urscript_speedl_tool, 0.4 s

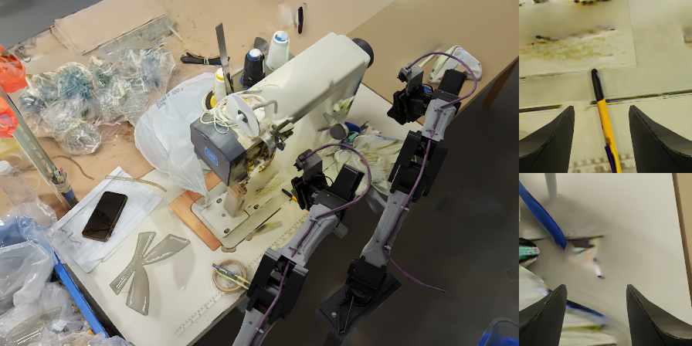R 403 1109 957, -52 52 68, 78 -3 62, 44. L 110 1149 708, -51 44 74, 80 -6 59, 40. Camera 1255, 0 84 55, 100 0 0

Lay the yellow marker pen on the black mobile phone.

speedl(in_tool([-0.002, 0.000, 0.000, 0.01, 0.00, 0.01]), a=5) # right
rq_move(124) # right
speedl(in_tool([-0.010, 0.017, 0.007, 0.03, -0.02, -0.02]), a=5) # left
rq_move(138) # left
